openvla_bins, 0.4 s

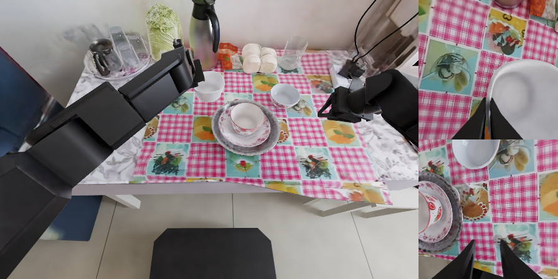R 337 -71 537, -22 19 96, 96 23 17, 30. L -57 -188 633, 14 4 99, 96 -25 -12, 4. Base. Camera 591, 1 -50 -87

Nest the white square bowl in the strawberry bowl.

128 128 128 128 128 128 80 164 142 100 129 143 153 0 128 128 128
